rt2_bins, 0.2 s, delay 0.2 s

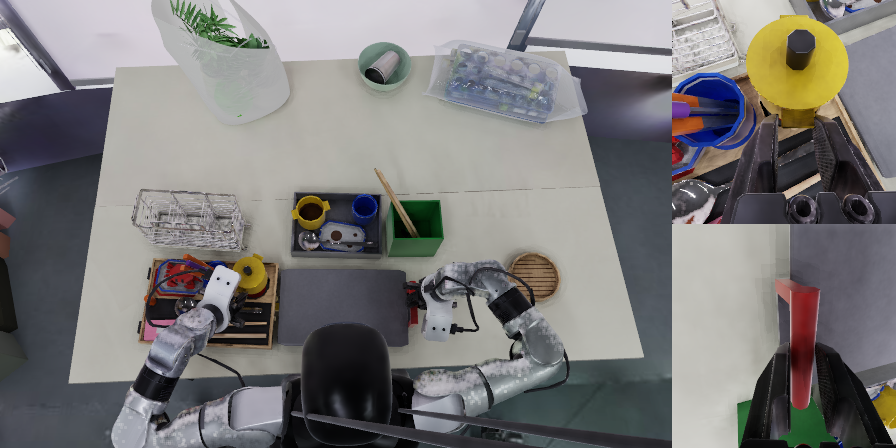R 208 -148 76, 2 34 -94, 4 94 34, 15. L 232 200 107, 58 -29 -76, -45 -90 1, 22. Camera -26 20 1103, 37 -1 -93, -3 -100 0

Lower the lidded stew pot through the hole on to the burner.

0 128 128 128 128 128 128 255 127 127 124 138 142 126 255
